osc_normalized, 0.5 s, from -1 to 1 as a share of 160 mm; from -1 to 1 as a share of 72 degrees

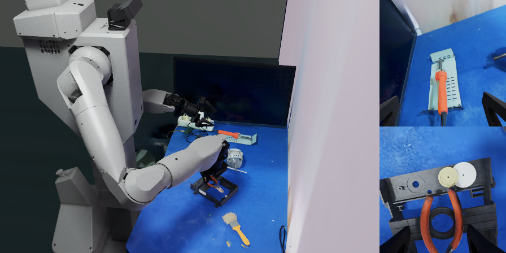R 461 -110 58, -14 12 -98, 72 69 -2, 61. L 448 252 137, 93 0 -36, -12 -94 -32, 89. Camera 495 -1290 1137, -9 82 -56, 99 11 0

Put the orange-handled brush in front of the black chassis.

[0.291, -0.558, 0.170, -0.046, -0.040, -0.079, -0.37, 0.000, 0.000, 0.000, 0.000, 0.000, 0.000, -0.98]
